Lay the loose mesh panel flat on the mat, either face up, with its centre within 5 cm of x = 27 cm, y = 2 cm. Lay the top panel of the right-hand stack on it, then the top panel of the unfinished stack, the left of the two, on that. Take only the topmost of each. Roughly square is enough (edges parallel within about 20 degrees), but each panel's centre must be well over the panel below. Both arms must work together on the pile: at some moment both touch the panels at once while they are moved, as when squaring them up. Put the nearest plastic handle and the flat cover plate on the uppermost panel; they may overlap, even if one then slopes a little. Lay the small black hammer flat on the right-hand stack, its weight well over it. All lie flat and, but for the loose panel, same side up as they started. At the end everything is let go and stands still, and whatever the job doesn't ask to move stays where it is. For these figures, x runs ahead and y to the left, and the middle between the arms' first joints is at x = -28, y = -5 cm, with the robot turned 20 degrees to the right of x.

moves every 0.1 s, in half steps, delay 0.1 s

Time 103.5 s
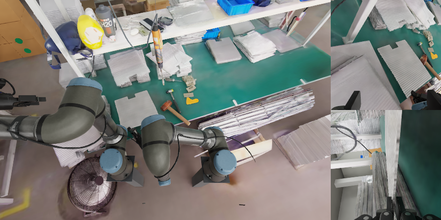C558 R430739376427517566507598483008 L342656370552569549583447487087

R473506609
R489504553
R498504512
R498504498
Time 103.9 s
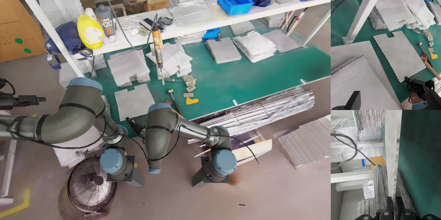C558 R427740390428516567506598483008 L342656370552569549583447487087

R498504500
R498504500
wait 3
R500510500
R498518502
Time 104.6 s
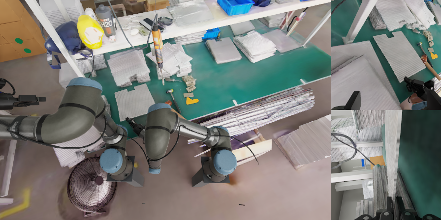C558 R427741390428516567507598483008 L342656370552569549583447487087

R497522504498500500492
R497522504
R500514502491502496540
R500508500485502493540
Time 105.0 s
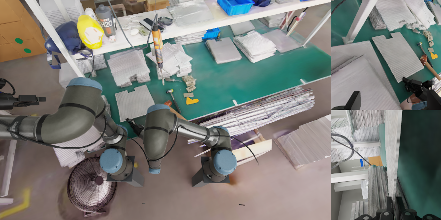C558 R426744390428518567507598482008 L342656370552569549583447487087

R500498500481500492540
R500498500483500494540
R500498500483500494540
R502498500481500494540
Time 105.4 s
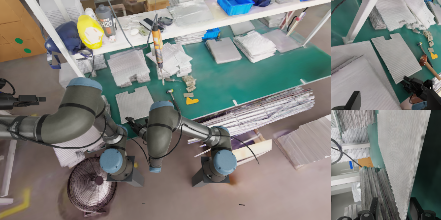C558 R426745390429528565512595472050 L342656370552569549583447487087

R510496492486496497531
R518496483490494500519
R523498478495490503506
R523496476493490503500
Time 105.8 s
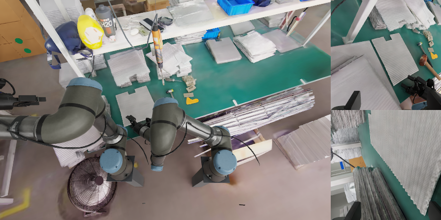C558 R429745387428535560515592464087 L342656370552569549583447487087

R523496478495490503500
R518498483496494501500
R519472496501496504500
R527448506507496506500
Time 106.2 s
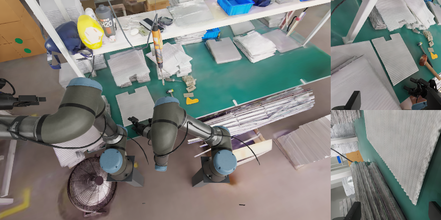C558 R432745384425536555516591463087 L342656370552569549583447487087

R535430509509494506500
R535432507509494506500
R524454505505498505500
R510478502
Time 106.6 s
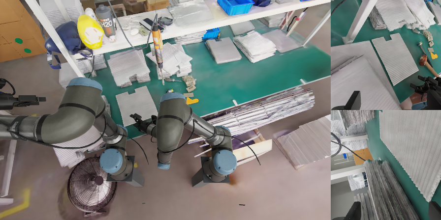C558 R438734386422530554514594467087 L342656370552569549583447487087

hold
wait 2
R502500511
R506502538499498496500
R514504579499498494500
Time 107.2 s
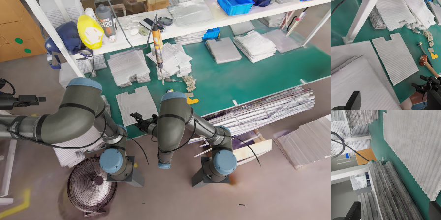C558 R438733387422530555513594468087 L342656370552569549583447487087

R529502618498498491500
R547500649496498491500
R569494669494496491500
R593486681493496493500
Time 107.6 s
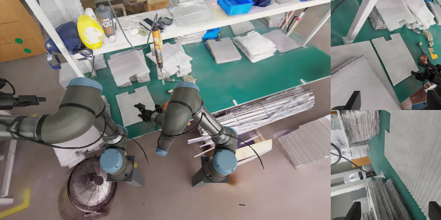C558 R445734409423535553519592466087 L342656370552569549583447487087

R618476680493496496500
R635468667492496498500
R640464645494498501500
R633462617495498503500
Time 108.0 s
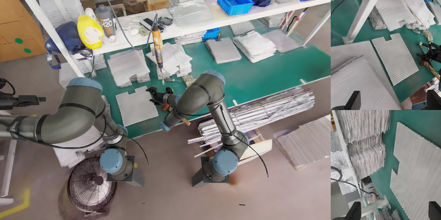C558 R466730441422540549522590462087 L342656370552569549583447487087

R611466584
R573474552
R532486521
R507496506
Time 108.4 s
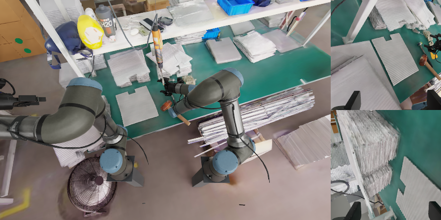C558 R484725455422540548521589461087 L342656370552569549583447487087

hold
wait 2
R505500513500498500500
R517504544502494500500
R540508586504488501500
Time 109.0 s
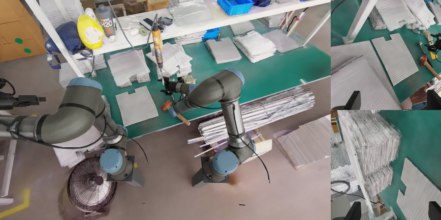C558 R485724457421540547522590461087 L342656370552569549583447487087

R567510620508482502500
R596506636509480504500
R619502635513480507500
R629498616513484507500
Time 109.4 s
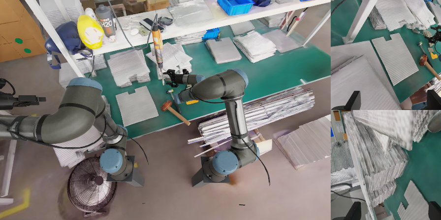C558 R498725478416536540524592468087 L342656370552569549583447487087

R618496590511488506500
R582496556507492506500
R540500523
R511502504
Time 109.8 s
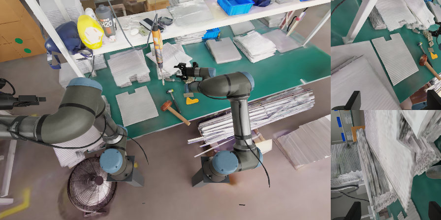C558 R517724493411529536522595476087 L342656370552569549583447487087

hold
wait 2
R478506510
R433514527
R414516533
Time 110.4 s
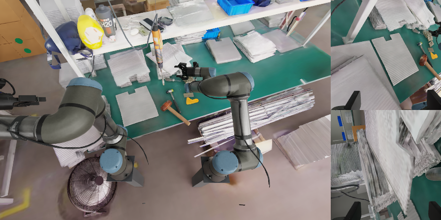C558 R515725494411530536522595476087 L342656370552569549583447487087

R443510521
R482504507
hold
hold
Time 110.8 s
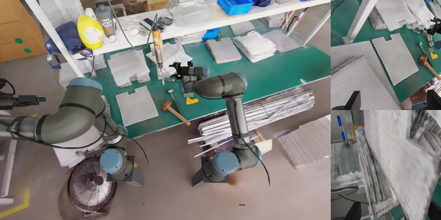C558 R506727498411530536522595476087 L342656370552569549583447487087

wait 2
R502482498504500503500
R504466499507500507500
R507462497509500508460
R509470498507500507460
R509482496505500505460
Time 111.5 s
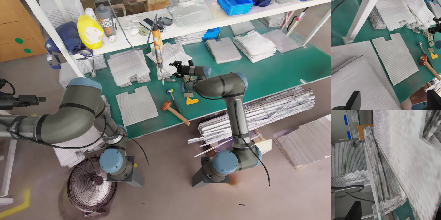C558 R507722497410525537518596480078 L342656370552569549583447487087

R511480496505500505460
R509482498507500504460
R509482498505500505460
R509482498505500505470
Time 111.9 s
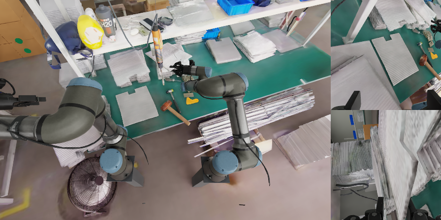C558 R508719497410521537516597483023 L342656370552569549583447487087

R509482496505500505485
R518470493509506506493
R527458489511510508494
R535448487512514511494
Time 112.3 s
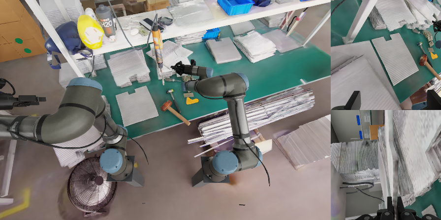C558 R511714496410515541511599488006 L342656370552569549583447487087

R533446486512514511494
R522464492509508508494
R509482498
R502496500
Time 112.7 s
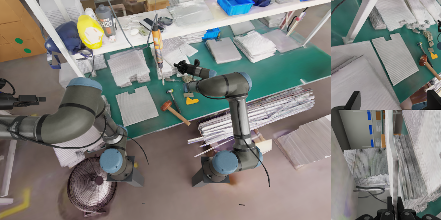C558 R516707494412508546505600493006 L342656370552569549583447487087

hold
hold
R493500493
R473502472502502498494
R445502442505504497494
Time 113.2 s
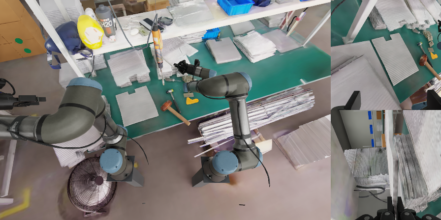C558 R515707493412508547505600493006 L342656370552569549583447487087

R423500409509508496494
R415496378511508496494
R420494355511508496494
R433488337511508494494
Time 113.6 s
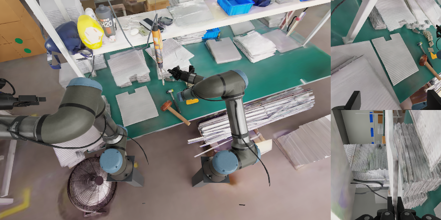C558 R502708476414508551508600498006 L342656370552569549583447487087

R454482329511510494494
R476476332513510497494
R495472344511508498494
R509474367509508498494
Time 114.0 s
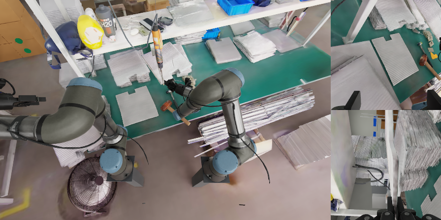C558 R494705445418507557511599504006 L342656370552569549583447487087

R515476397507506497494
R513484437506504499494
R508490473
R501496494
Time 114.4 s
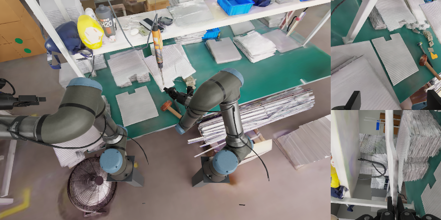C558 R496702428420505560512599507006 L342656370552569549583447487087

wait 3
R493500494
R475504483498500502494
R448512465
R425520446495500503494
